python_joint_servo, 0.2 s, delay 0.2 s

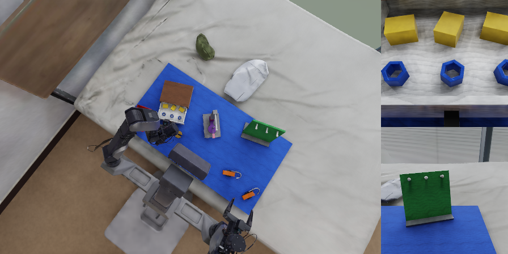R joints -2 2 -2 0 2 -1, 147 -336 265, 90 1 -44, 0 -100 -2, 95. L joints -36 113 -26 -43 39 -43, 292 212 56, 50 19 -84, 36 -93 0, 16. Camera 208 -14 1204, 13 9 -99, 55 -83 -1
right.servo_j([-0.030, 0.038, -0.041, -0.003, 0.035, -0.022])
right.gripper.move(0.095)
left.servo_j([-0.627, 1.966, -0.449, -0.743, 0.678, -0.743])
left.gripper.move(0.016)

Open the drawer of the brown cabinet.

left.servo_j([-0.655, 1.968, -0.423, -0.746, 0.694, -0.766])
left.gripper.move(0.000)
